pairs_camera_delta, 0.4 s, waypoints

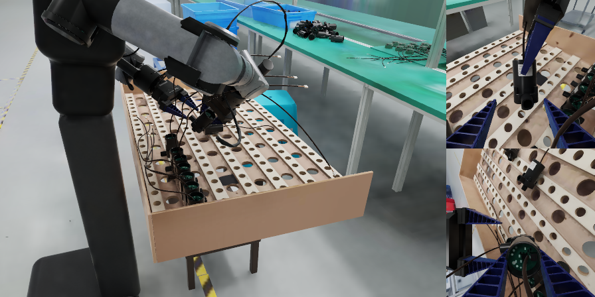R -50 -107 1200, -39 26 88, 67 73 8, 43. L -111 -125 1233, 81 57 -14, -44 44 -78, 74. Camera 666, 0 -88 -48

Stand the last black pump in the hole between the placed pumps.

R: position x=-42 y=-4 z=-7 rotation rx=-1.2 ry=-4.8 rz=-22.3 grip=-43 | L: position x=-19 y=-38 z=+65 rotation rx=-0.1 ry=-0.2 rz=+0.1 grip=+1
